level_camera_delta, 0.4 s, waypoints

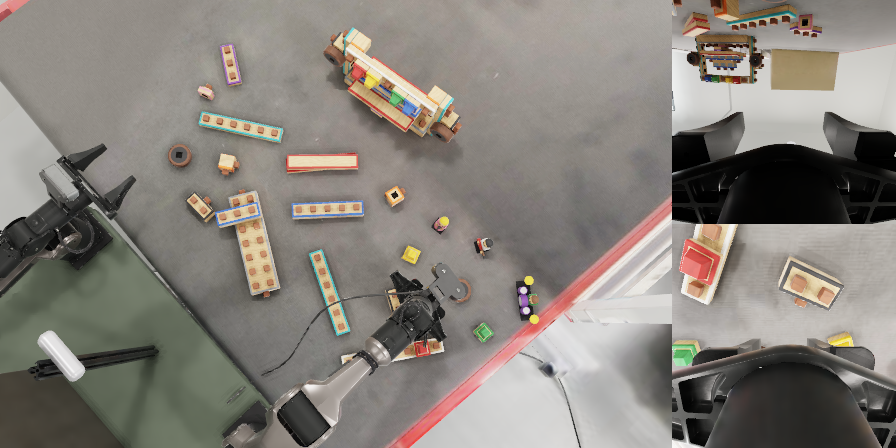R 183 1409 40, 16 98 15, -65 -2 76, 44. L -448 1327 309, 72 13 68, -69 4 72, 86. Camera 1498, 0 99 14, 100 0 0

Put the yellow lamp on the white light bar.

R501492544508481493501
